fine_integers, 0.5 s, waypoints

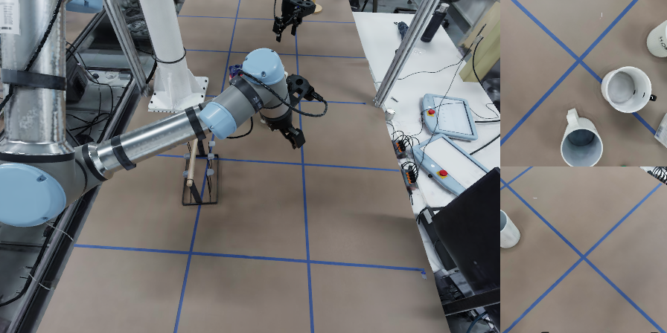R 487 -538 314, 25 24 -94, 70 -72 0, 87. L 504 77 274, -4 -1 -100, -73 -68 4, 88. Camera 413 -1071 916, -3 57 -82, 100 6 0
48711,-53789,31354,-27488,-11112,-4904,8736,50369,7689,27370,28629,-12383,-589,8760

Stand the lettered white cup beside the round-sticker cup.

48691,-53861,31381,-27515,-11114,-4864,8760,49666,19468,31170,28666,-12364,-649,8737
